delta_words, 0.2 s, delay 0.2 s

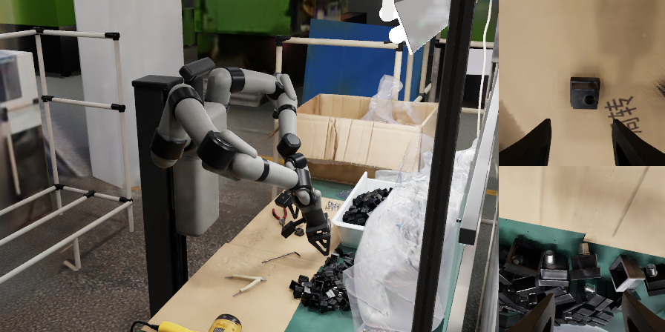R 228 801 1473, 34 94 -5, 15 0 99, 46. L 171 797 1678, 0 100 0, -70 0 71, 42. Base. Camera 860, 0 34 94, 100 0 0

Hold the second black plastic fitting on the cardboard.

R right 1 down 1 near 1 ccw 2 close 11 L down 4 away 1 cw 1 open 1
